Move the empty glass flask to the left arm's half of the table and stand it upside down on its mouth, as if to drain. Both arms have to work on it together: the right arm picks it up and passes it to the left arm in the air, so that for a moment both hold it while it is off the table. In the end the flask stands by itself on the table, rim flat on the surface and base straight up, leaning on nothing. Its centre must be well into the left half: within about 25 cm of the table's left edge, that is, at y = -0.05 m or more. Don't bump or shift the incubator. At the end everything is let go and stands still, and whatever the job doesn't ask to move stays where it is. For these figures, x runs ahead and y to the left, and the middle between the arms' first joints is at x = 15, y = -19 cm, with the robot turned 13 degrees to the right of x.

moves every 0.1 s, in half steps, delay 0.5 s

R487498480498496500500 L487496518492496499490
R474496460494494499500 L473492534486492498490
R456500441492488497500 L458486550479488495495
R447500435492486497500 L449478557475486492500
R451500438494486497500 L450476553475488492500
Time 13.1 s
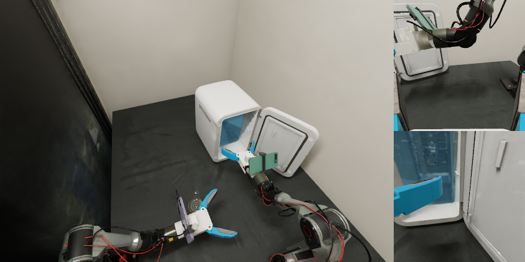C545 R549679401472517594596503528157 L532686318594494534535508407158

R449504438492486497495 L448478551475486492500
R447508437493484495495 L447480547475486492500
R445510437493484495500 L445482546475486490500
R464506458496490497500 L459486532481490491500
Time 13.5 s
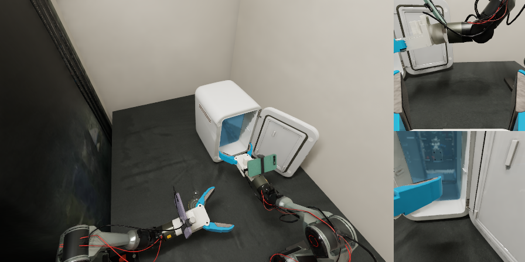C545 R544679394467520592594503533157 L528686323592497539539501408149

R464508456496488497488 L457486532481490491500
R459510451494486497488 L451486533481488491500
R450512440493482495494 L444484538477486491500
R462508456496486497500 L459486528483490491500
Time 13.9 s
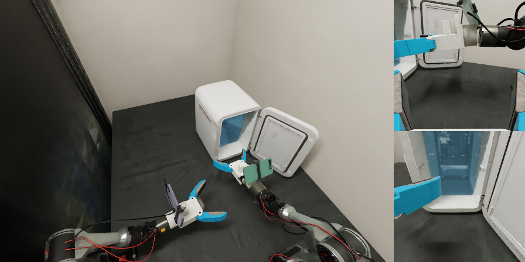C545 R534680383459525588591503542153 L520683332588499547547488412149

R464510454496488497488 L458488526483490491500
R459512447496484497488 L449488527481488489500
R449512438495480495494 L441486530479486489500
R466508457497486495500 L456488522485490490500
